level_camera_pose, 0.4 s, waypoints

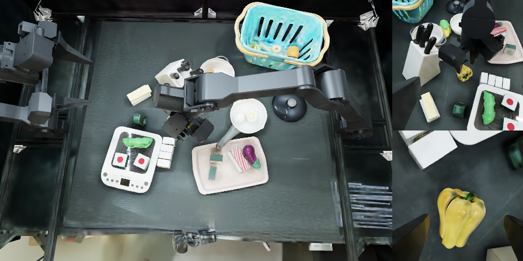R -57 704 231, -36 93 7, -73 -33 60, 65. L -225 452 228, 76 64 7, 9 0 -100, 86. Camera 767, 0 96 27, 100 0 0
R486676308464593507427467560065 L444613307576564507509500400086

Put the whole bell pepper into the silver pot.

R484685308463593507427467560063 L444613307576564507510500400086
